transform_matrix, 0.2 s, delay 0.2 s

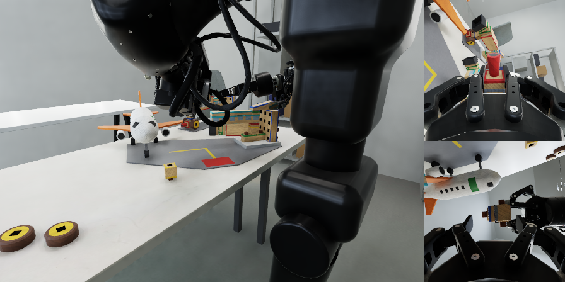R 336 -13 217, 63 75 -21, -73 66 18, 74. L 382 52 220, 66 -74 -14, -7 -25 97, 32. Camera -131 587 296, 62 -73 -29, -77 -64 0
right matrix: -0.270 -0.726 0.633 0.336 -0.039 0.665 0.746 -0.013 -0.962 0.177 -0.208 0.217; gripper: 0.074
left matrix: 0.750 -0.071 0.658 0.382 0.625 -0.250 -0.740 0.052 0.217 0.966 -0.143 0.220; gripper: 0.032

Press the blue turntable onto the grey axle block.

right matrix: -0.269 -0.726 0.633 0.336 -0.038 0.665 0.746 -0.013 -0.962 0.177 -0.207 0.217; gripper: 0.075
left matrix: 0.764 0.092 0.639 0.377 0.644 -0.158 -0.748 0.045 0.032 0.983 -0.180 0.211; gripper: 0.000
